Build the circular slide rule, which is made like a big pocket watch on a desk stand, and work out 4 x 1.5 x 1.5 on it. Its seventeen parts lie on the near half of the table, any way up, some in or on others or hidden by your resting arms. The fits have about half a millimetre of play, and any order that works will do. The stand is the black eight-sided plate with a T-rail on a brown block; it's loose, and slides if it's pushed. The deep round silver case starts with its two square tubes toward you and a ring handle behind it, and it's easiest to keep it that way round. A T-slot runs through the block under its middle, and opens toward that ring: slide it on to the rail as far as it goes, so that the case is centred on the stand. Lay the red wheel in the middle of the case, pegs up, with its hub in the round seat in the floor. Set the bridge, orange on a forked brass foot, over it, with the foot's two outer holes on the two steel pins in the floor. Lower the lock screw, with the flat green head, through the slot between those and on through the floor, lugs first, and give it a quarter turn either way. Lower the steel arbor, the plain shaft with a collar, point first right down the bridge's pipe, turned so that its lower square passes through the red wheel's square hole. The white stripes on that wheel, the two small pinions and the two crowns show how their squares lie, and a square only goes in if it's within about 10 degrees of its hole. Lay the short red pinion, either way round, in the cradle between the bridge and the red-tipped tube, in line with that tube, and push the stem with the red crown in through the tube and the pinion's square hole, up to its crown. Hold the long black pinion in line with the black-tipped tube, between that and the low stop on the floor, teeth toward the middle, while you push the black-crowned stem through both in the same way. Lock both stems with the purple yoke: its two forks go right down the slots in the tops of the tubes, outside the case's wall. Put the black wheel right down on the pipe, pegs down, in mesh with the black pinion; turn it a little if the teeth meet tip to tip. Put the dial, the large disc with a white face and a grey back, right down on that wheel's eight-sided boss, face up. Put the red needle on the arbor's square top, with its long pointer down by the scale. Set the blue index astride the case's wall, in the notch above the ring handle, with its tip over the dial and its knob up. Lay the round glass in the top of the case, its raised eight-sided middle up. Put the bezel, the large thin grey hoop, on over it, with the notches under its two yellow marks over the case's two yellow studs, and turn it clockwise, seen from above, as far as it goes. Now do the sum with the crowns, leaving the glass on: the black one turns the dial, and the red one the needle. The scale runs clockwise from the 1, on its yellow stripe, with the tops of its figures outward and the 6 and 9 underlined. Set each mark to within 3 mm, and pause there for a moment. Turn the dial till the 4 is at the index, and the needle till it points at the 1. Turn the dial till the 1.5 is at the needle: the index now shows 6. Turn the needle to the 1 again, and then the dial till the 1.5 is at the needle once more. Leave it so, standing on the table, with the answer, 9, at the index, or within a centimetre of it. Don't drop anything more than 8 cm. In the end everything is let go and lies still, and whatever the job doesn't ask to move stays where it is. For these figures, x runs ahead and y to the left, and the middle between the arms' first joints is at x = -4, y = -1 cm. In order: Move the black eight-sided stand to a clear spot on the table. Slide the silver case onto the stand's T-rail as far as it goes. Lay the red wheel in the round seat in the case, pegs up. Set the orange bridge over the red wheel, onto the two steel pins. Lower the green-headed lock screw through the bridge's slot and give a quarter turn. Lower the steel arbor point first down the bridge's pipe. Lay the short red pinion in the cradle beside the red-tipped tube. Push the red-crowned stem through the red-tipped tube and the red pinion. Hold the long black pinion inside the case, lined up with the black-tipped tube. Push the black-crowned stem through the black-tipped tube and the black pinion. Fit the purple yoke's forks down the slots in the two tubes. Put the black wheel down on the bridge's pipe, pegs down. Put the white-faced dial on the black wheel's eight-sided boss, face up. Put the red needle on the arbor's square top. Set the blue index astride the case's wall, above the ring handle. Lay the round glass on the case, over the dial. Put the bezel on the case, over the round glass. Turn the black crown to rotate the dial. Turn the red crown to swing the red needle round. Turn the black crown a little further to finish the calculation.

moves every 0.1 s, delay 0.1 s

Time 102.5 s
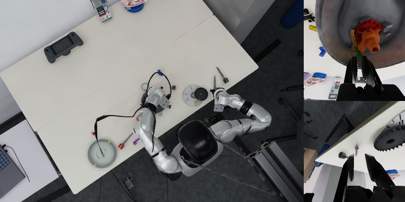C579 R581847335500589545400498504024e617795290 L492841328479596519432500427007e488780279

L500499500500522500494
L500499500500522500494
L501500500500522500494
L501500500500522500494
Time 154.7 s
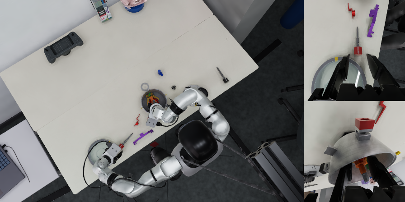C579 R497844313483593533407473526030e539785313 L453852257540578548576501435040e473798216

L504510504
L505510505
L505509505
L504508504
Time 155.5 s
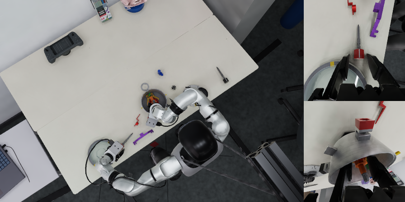C579 R497844313483593533407473526030e539785313 L455857260539579548577501436029e473801217

L502502501500501500486
L502502500500500500491
L502502500499500500491
L502502500499501499491
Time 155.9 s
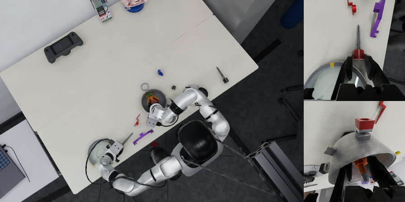C579 R497844313483593533407473526030e539785313 L455857260538579548577502436024e473801217

L501502499
L501502499
L501502499
hold
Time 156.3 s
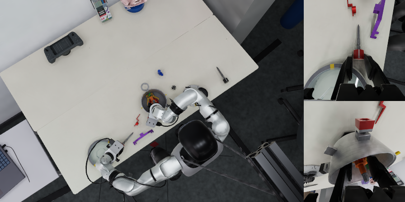C579 R497844313483593533407473526030e539785313 L455857260539578548576501435024e473801218

L500501498
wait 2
R502494497 L500494499
R503488495 L501487499
R505476491 L506483501499498496490
R507468488 L510479508501496493490
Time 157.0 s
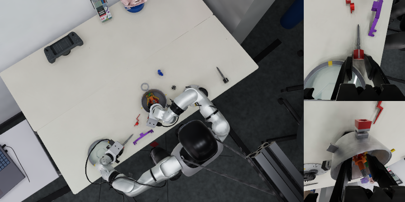C579 R498840311482593533407473525030e539781313 L456855258540580544577497436024e473798217

R508463490499502501500 L515481512499493488490
R509463494497504501500 L519484513498491485490
R506467508494509503500 L520487512497490484490
R503470519492512505500 L519488510497491484490
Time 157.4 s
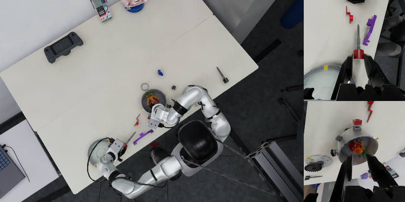C579 R500826310481593533409471530030e542774314 L462851260548575545581482444024e473794216

R500479520493511505500 L515490509498493488490
R501482522493513506500 L517491509497492486490
R503485523491515507500 L519489510496491485490
R506487527490519509500 L521489510495490482490
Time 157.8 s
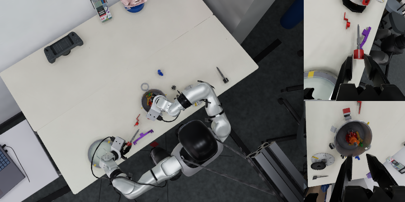C579 R501820318480594528416469544030e548771316 L468849262555570546582467453024e473793216

R508492524489519509500 L522488511496490482490
R509496522489519509500 L522488511496490482490
R509497522490519510500 L523488511496490482490
R511500521490519510500 L522488510495490482490
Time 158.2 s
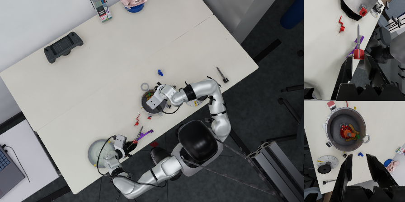C579 R505817327475595521435468568030e556773321 L477847264564560548577444468024e473792216

R512502520490519510500 L522488510495490482490
R513505517490519509500 L521489510495490483490
R513507516490519509500 L521489511496491483490
R514510515490520510500 L515497512498494488490
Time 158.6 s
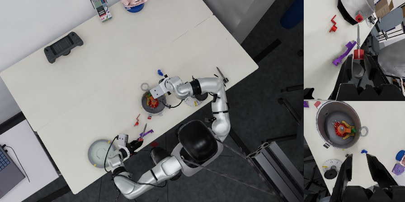C579 R510819334470594516456471585030e563778324 L484844266569550552566427482024e473793216

R515512514490520510500 L510505514500497493490
R516514512491519510500 L504504511
R516515510491518510500 L499502505
R517518509491518511500 L499498502
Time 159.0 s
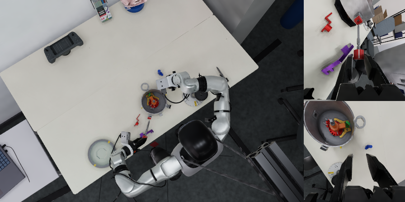C579 R516824338464592513478478595030e569785325 L487846269571546553562423484024e473796217

R518520508491518511500 L499497503
R518522505493517510500 L499497504
R517523502494515509500 L499496504
R514520500495512508500 L499497503
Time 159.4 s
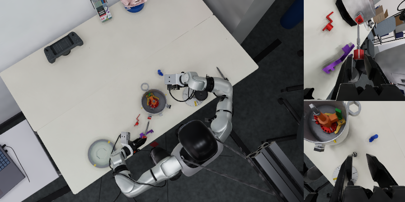C579 R524836341457590511505490599030e578797324 L487846269571547553562423485024e473796217

R506509501498507506500e514507495 L500497502
R504507500499505505500e512502496 L500497502
R505511497497504504500 L500498501
R506515495496504503500
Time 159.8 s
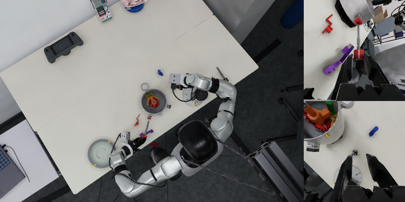C579 R527840341453588512514494599030e583802322 L487845270571546554562424483024e473796217

R505510497498503503500
R504507498499502502500
R504507498499502502500
R504507499499502502500
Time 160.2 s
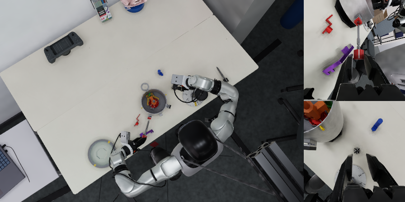C579 R529843340452587512518496598030e586804320 L487845270571546554562424483024e473796217

R504508498499502502500
R504507498499502501500e508498497
R502504498e506496499
R502504497
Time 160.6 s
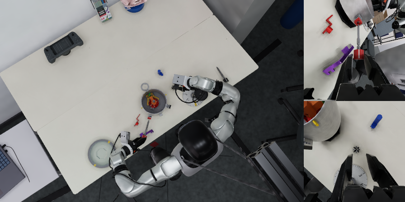C579 R531845341451586514521496598030e588805319 L487845270571546554562424484024e473796217

R500503496
R501502498
R501502498
R501502498
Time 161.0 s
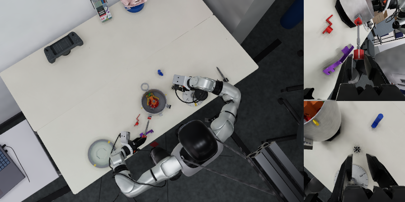C579 R530846340451586513521497598030e588804319 L487845270571546554562424484024e473796217

R501502498
R501502499
hold
hold
hold
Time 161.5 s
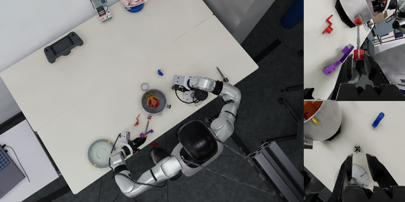C579 R530846340451586513521498598030e589804319 L487845270571546554562424484024e473796217

L500501501
L500501501500501499490
L500500502
L501501502
L502502504
L503502507
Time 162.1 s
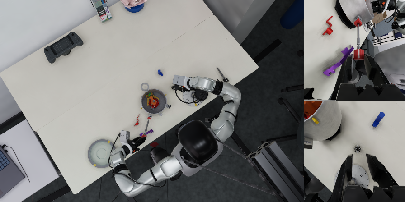C579 R530846340451586513521498598030e589805319 L487845271571545554561423483024e473797218

L502502506
L502502505
L503501506
L503501508
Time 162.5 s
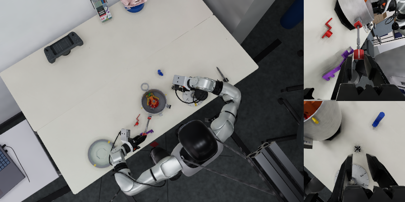C579 R530846340451586513521498598030e589805319 L487845273571545554562423483024e472798219

L504501509
L503501508
L503501507
L503500507
